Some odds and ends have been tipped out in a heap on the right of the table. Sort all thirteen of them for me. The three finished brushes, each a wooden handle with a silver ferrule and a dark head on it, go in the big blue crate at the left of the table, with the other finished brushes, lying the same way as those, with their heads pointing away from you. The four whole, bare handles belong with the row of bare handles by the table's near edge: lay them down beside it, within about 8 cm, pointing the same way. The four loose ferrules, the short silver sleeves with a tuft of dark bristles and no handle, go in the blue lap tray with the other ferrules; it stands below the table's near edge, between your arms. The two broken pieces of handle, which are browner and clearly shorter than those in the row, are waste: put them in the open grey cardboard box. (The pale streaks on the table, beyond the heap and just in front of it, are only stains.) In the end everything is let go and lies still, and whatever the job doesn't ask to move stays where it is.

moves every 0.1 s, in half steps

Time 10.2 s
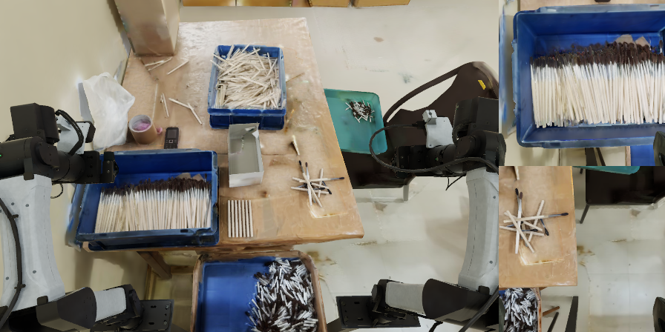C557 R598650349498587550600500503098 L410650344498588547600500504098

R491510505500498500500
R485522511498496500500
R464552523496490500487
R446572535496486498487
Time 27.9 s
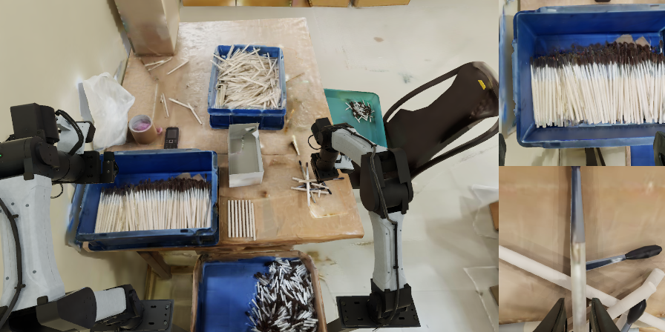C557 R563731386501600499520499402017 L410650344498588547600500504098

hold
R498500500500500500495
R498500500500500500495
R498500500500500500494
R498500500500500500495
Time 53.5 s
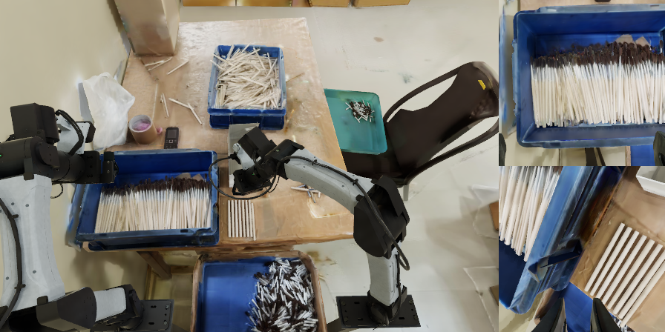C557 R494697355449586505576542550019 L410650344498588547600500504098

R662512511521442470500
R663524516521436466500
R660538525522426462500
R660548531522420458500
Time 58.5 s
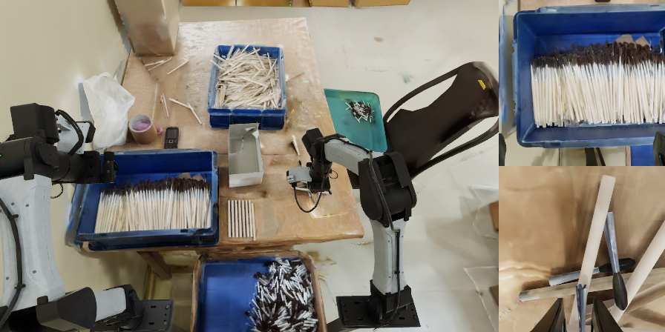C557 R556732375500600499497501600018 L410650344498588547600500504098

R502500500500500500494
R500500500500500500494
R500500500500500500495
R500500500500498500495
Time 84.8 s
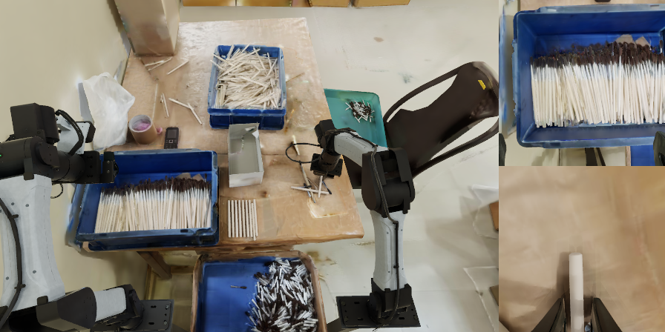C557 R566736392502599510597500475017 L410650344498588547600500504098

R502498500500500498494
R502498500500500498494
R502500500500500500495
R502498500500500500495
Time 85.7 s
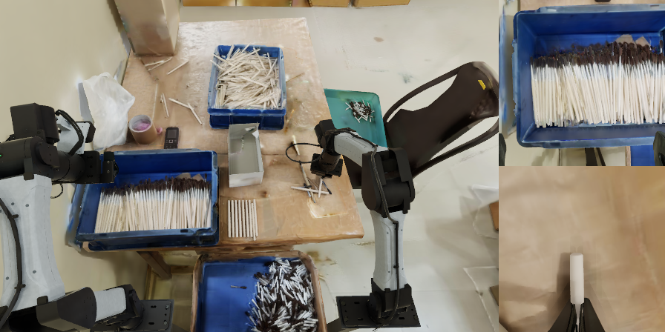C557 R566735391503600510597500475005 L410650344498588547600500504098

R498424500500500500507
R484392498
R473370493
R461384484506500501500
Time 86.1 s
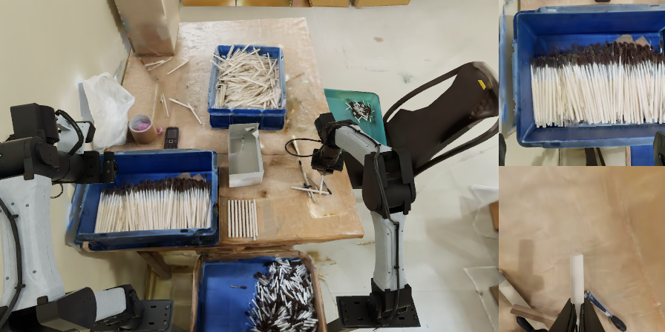C557 R565726391504600508597498475005 L410650344498588547600500504098

R454410478506500503500
R468444481
R485464491
R496470498504504500500
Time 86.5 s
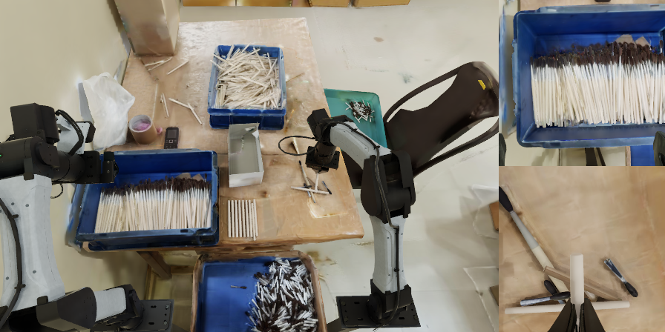C557 R559721388504600507597498477005 L410650344498588547600500504098

R496470502506504503500
R498470504508504503500
R500470504508504503500
R498470504508502503500
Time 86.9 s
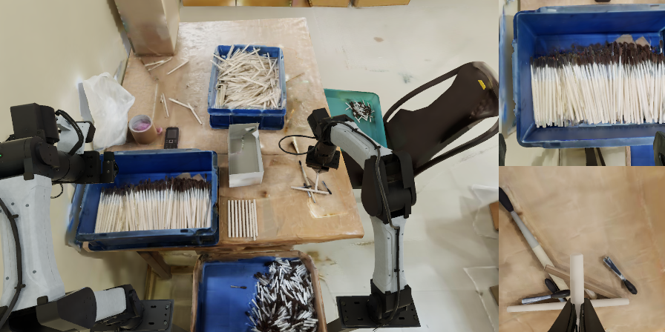C557 R559719388503600508597499476005 L410650344498588547600500504098

R498476504
R500490500
hold
R500506498
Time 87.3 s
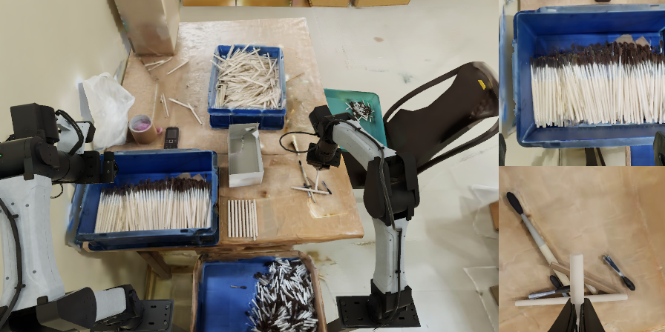C557 R559716388503599511597500475005 L410650344498588547600500504098

R498504500
R500504500
R500504500
R500504500
R498504500
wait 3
R487504493
R473504485500496500500
R437506466504490500500
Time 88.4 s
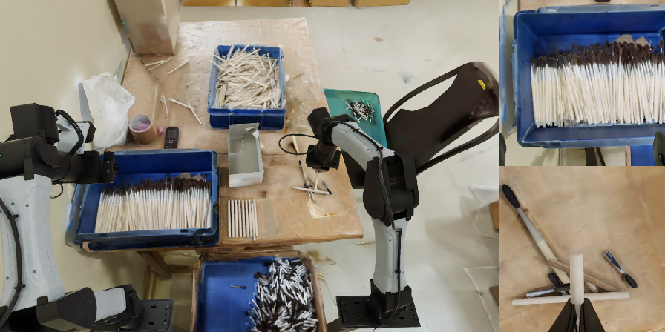C557 R558718386503600509597499476005 L410650344498588547600500504098

R402502452508484501500
R371496439514478501500
R357490440518478502500
R357490440520480502500
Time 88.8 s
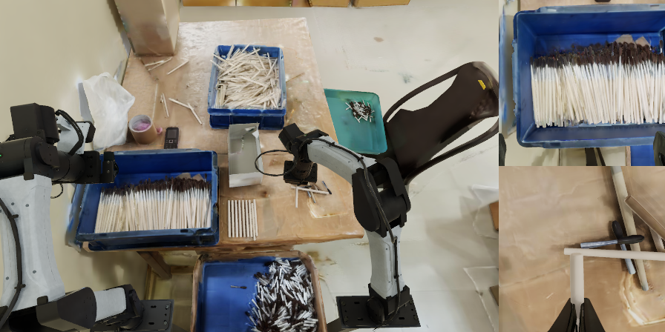C557 R537720373502599512600499491005 L410650344498588547600500504098

R361494440520482502500
R373498444518484502500
R380500448518486502500
R403520463516492502500
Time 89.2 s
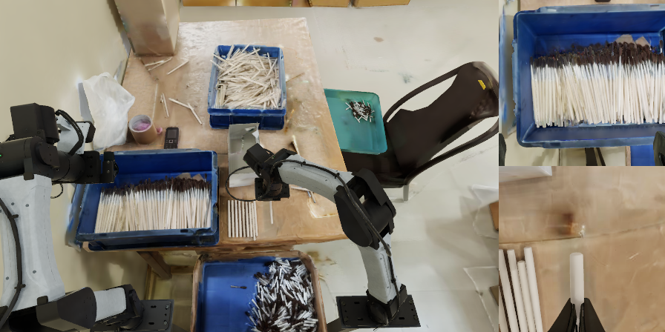C557 R515721361499598518600500504005 L410650344498588547600500504098

R424542475512496499500
R456562494508500497500
R480580502504502496500
R495568510504504496500
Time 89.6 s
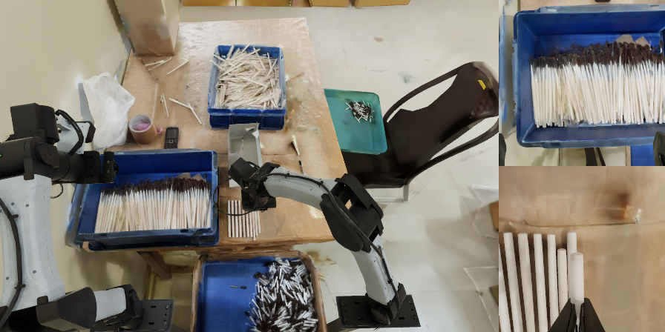C557 R507727357498598521600501507005 L410650344498588547600500504098

R499552508
R497532512
R499524510
R501522506
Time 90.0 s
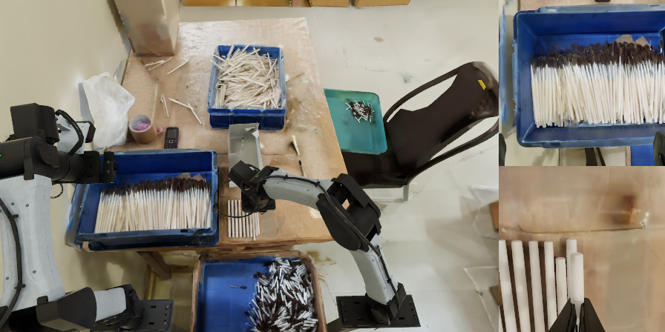C557 R506730358497597523600502506005 L410650344498588547600500504098

R504524504
R506524503499502494500
R506524503499502494500
R504520500
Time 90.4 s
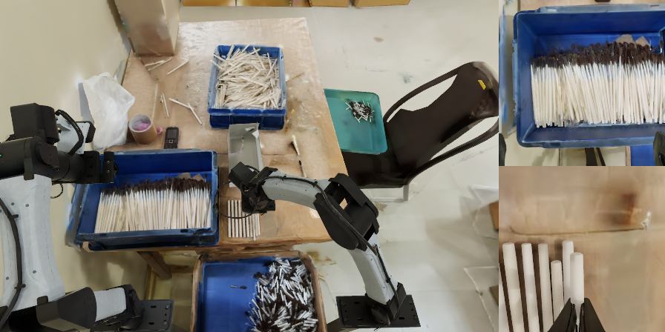C557 R507732358499597522600500506005 L410650344498588547600500504098

R502508504
R497498506
R498496504
R496494504502500500514
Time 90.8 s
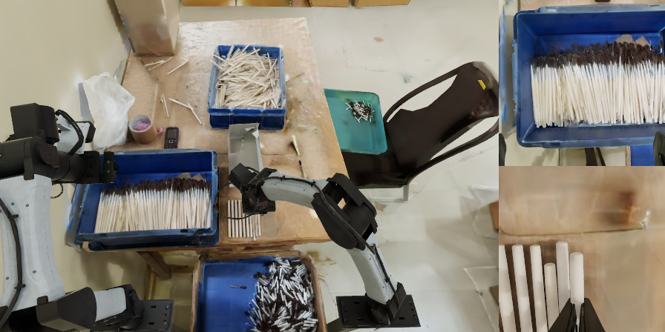C557 R508733358500597522600499506008 L410650344498588547600500504098

R496494504502500502509
R496494504
R496496502
R496496500
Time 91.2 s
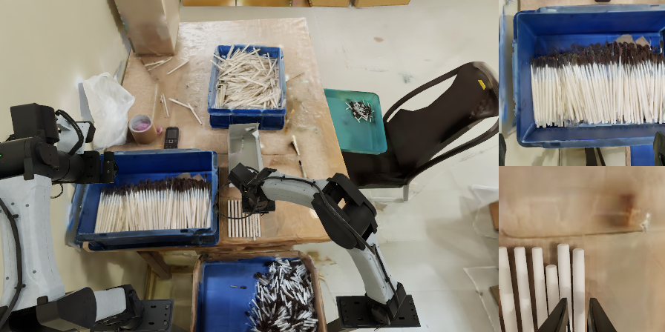C557 R507733359500597523600499505015 L410650344498588547600500504098

R498496500
R498496502
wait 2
R498482500
R498464500
R510422505498498500500
R524384506496496498500
R574388521492486497500
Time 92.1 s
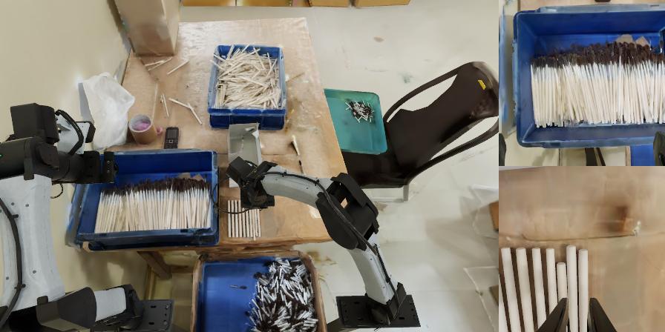C557 R507725361499597523600499506015 L410650344498588547600500504098

R623410538486476497500
R665452544481470492505
R677492539475462488505
R668510526471454489506
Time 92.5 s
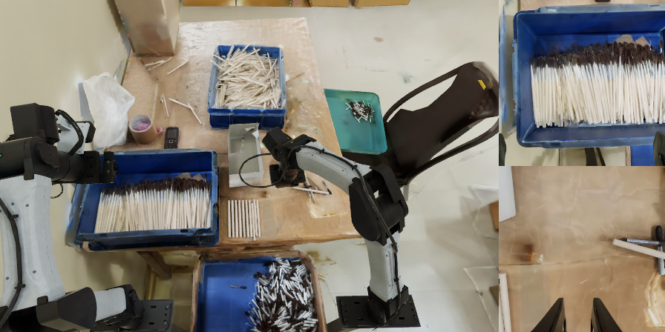C557 R532716373500598518599497512020 L410650344498588547600500504098

R654508525471450493500
R638504523474450498500
R626502526476452500500
R599508519478456500500
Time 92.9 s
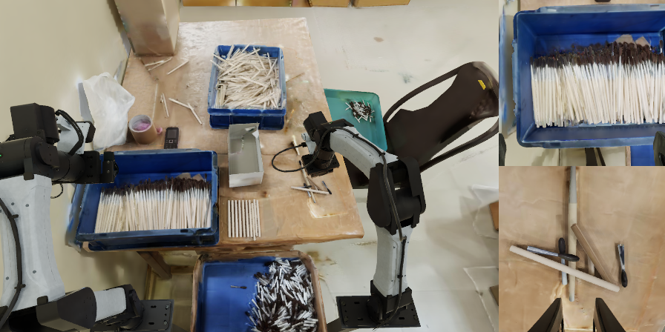C557 R557715382501599510596496528022 L410650344498588547600500504098

R577516509478460500500
R551516495478468502500
R531512489482474502500
R509510485485482505500
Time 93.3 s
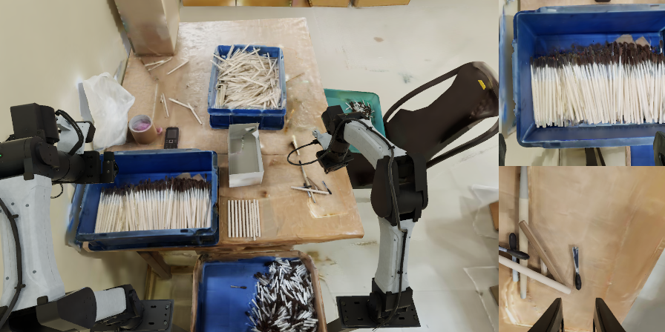C557 R568716385502600505592496539022 L410650344498588547600500504098

R500510480487486505500
R494510481487490505500
R496512482489494505500
R496512484489496505500
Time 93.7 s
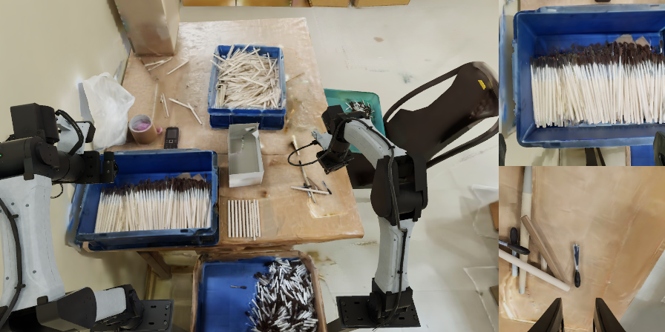C557 R567715385502600504591497542022 L410650344498588547600500504098

R496512484489496505500
R498512484492498503500
R499508488494498501500
R501504494
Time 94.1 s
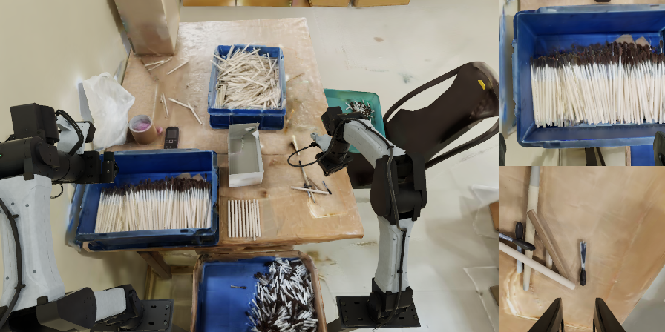C557 R567717383500600501590500544022 L410650344498588547600500504098

R501502494
R502502496
hold
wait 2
R502516500
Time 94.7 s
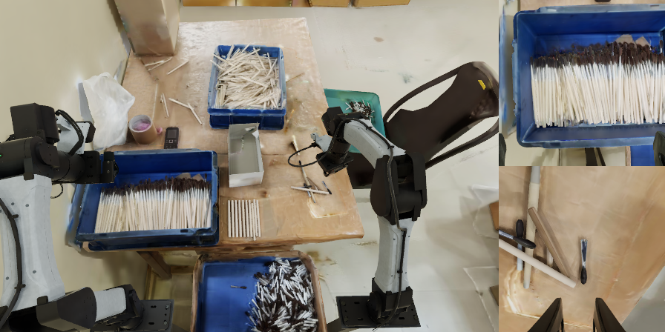C557 R567717383500600500590500544022 L410650344498588547600500504098

R504530500
R506556503
R505574511
R503570514
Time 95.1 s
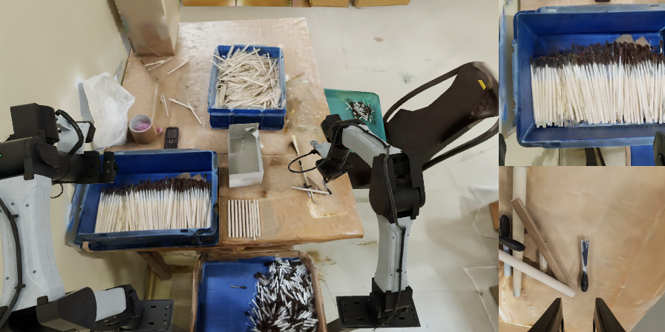C557 R568725381501600496590501543022 L410650344498588547600500504098

R500558520508500501500
R498536522510500501500
R498524522510500501500
R498522518508500501500
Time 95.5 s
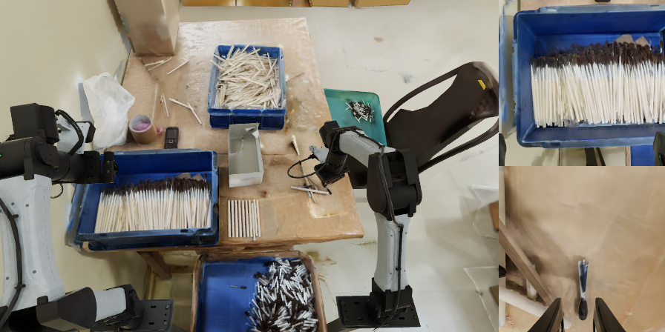C557 R568732382500600498590501543022 L410650344498588547600500504098

R499524514506500501500
R499526510
R499524510
R499516510
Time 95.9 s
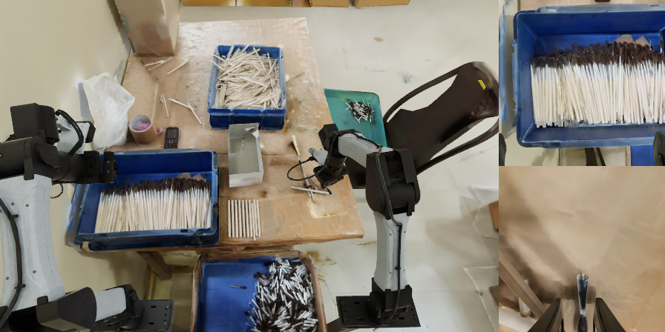C557 R568735382500600498590501543022 L410650344498588547600500504098

R499508512
R499504510
R499502510
R499502508
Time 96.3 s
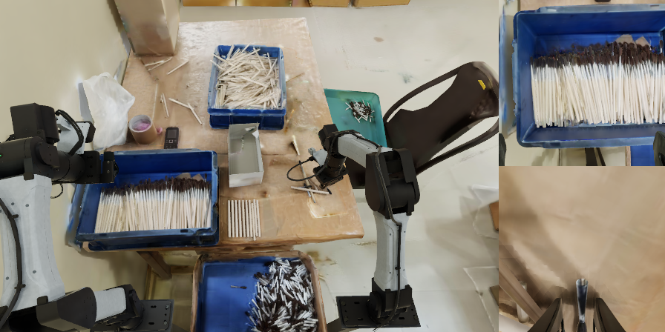C557 R568736382500600499590500543022 L410650344498588547600500504098

R499502508
R499502506
R500502504
hold
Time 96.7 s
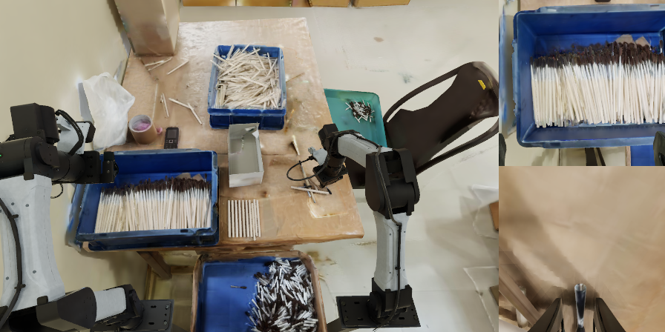C557 R568736383500600500590500543022 L410650344498588547600500504098

hold
hold
hold
R502500498500500500495
R502500500500500500495
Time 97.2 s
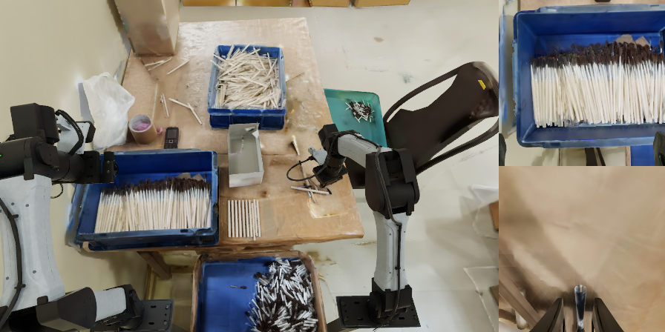C557 R568736383500600500590500543019 L410650344498588547600500504098

R502500500500500500494
R500498502500500500494
R500498502500500500494
R500498502500500500495
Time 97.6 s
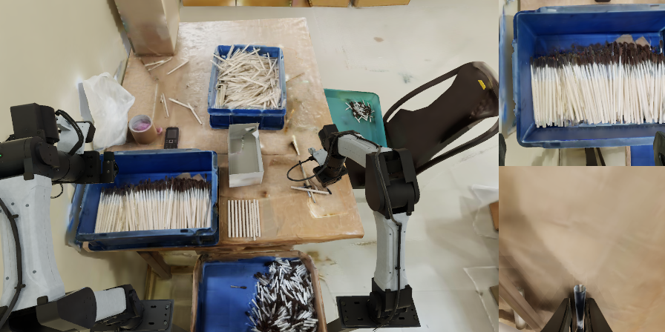C557 R568736383500600500590500543010 L410650344498588547600500504098

R500498502500500500495
R500498502500500500495
R500498502500500500495
hold
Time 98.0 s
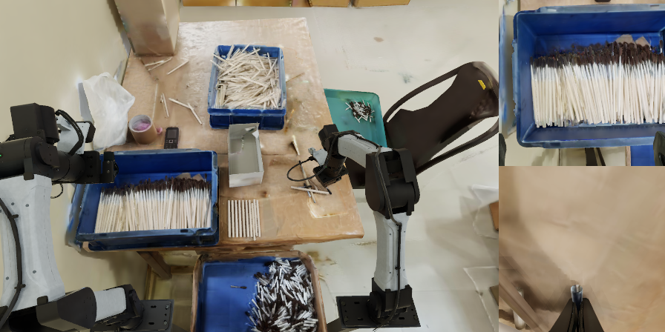C557 R568736383500600500590500543004 L410650344498588547600500504098

R498488502
R498478502
R498450502502500500507
R496426500
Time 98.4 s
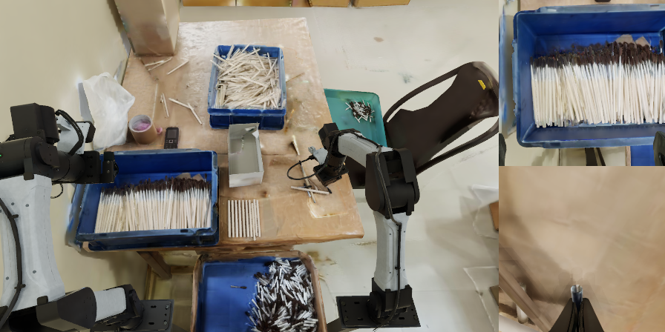C557 R568734383500600499590500543004 L410650344498588547600500504098

R485398489
R476372480
R469386471
R461412464506500501500
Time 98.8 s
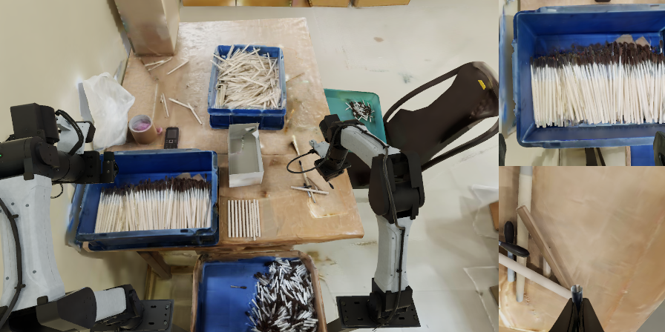C557 R566722381500600499590500544004 L410650344498588547600500504098

R471448469
R484472476
R498480484
R499480488
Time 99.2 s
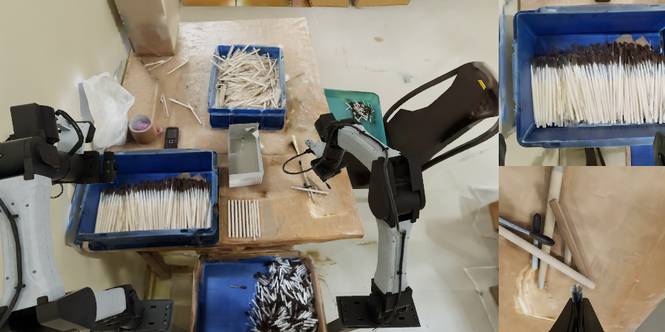C557 R563720379500600499589500545004 L410650344498588547600500504098

R499480490
R499480490
R499480494
R498480500
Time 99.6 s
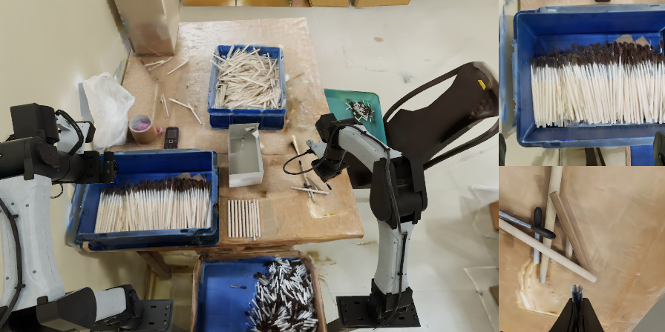C557 R563718378500600499590500544004 L410650344498588547600500504098

R498488500
hold
hold
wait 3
R489502489500496502500
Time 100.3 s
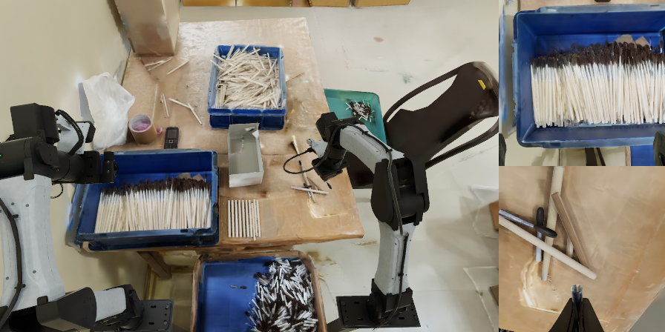C557 R563717378500600500590500543004 L410650344498588547600500504098

R480502478500492502500
R453502449501480506500
R428496433505470511500
R404494412509460515500
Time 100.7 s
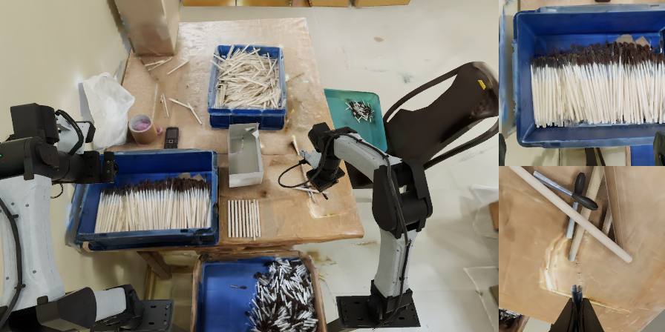C557 R556718366500600497585502552004 L410650344498588547600500504098

R390494407510454517500
R385496403510452519500
R385500405510452521500
R385502403510452521500
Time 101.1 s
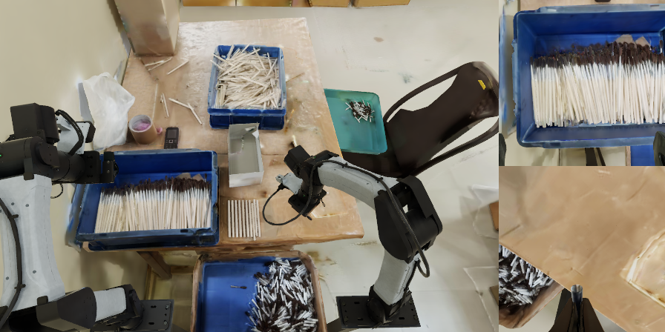C557 R539718346495600498568505573004 L410650344498588547600500504098

R385502401510454521500
R383504400512454521500
R381508400512456521500
R381524404510460521500
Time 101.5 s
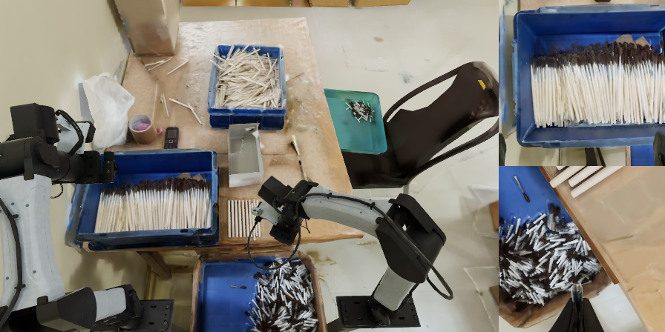C557 R522719326488599500544505590004 L410650344498588547600500504098

R380540408510462521500
R385568419510466519500
R390594427508470517500
R403628444507476513500
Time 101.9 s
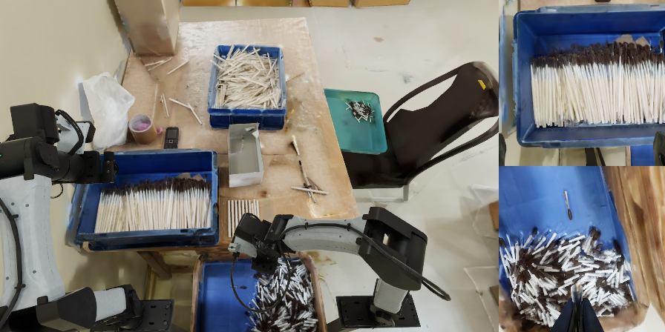C557 R507729309482598499522505597004 L410650344498588547600500504098

R411642459509482513500
R418650478509486515500
R421654488508490517500
R426648495508492517500
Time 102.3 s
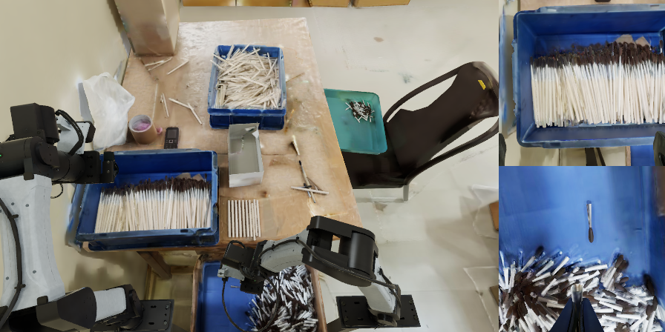C557 R500753302483599498513504599004 L410650344498588547600500504098

R428638497508492517500
R424616501508494519500
R423600503508494521500
R437582504506496517500
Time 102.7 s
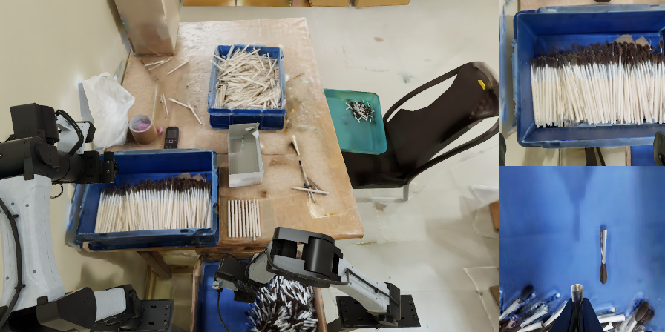C557 R493772300480598499509503600004 L410650344498588547600500504098

R451572503507496515500
R466554503505498511500
R474542503503498508500
R480530504503498506500
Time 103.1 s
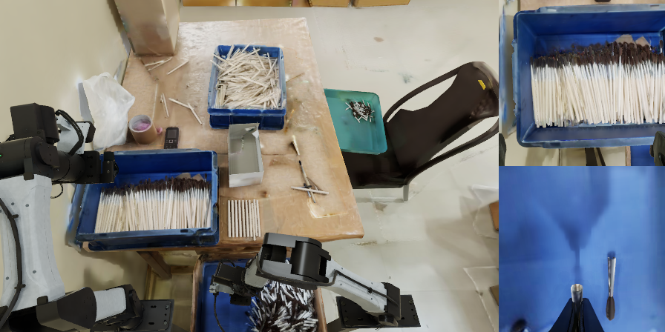C557 R489778299476597500507502600004 L410650344498588547600500504098

R483524506504500504500
R489522505
R494522503
R496522504
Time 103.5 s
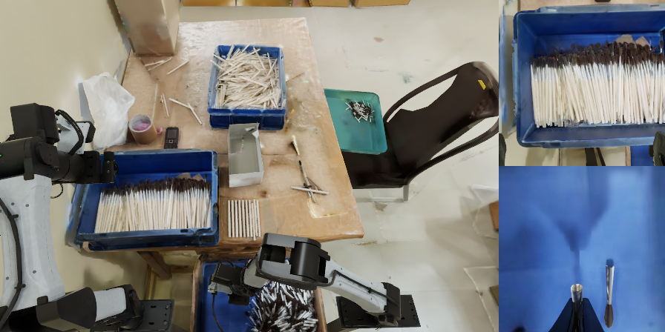C557 R488779300475597501507501600004 L410650344498588547600500504098

R496522502502500502508
R498518502
R498510502
R494502501
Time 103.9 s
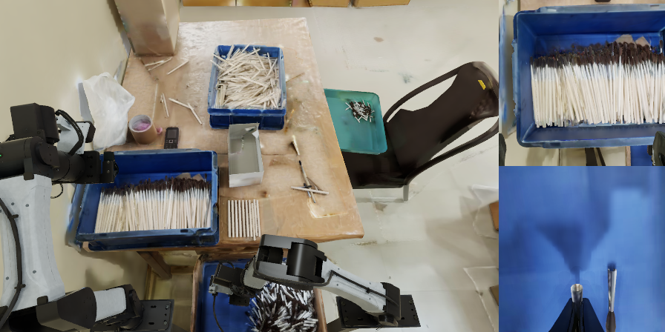C557 R488781300475597501507500600005 L410650344498588547600500504098

R494500501
R498498502500500500515
R502500500500500500515
R504500500498500498508
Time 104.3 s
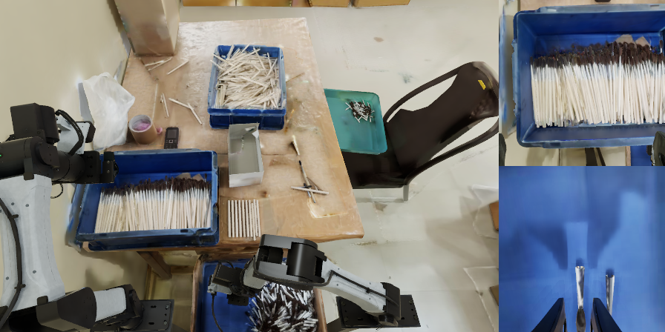C557 R487781300474596502507500600019 L410650344498588547600500504098

R504502498
R504502498
R506502501
R506502501
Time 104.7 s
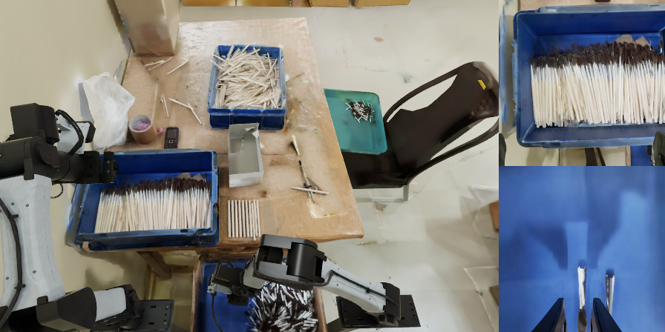C557 R487781300474597502507500600019 L410650344498588547600500504098

R506502501
hold
hold
hold
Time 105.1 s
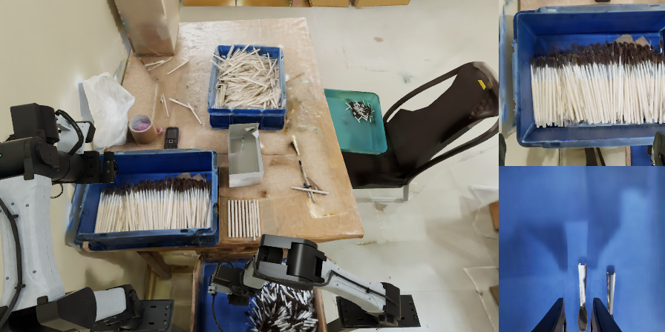C557 R488781300475597501507500600019 L410650344498588547600500504098

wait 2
R504486500
R508470503
R519430510
R525386516
R520338526502500504500
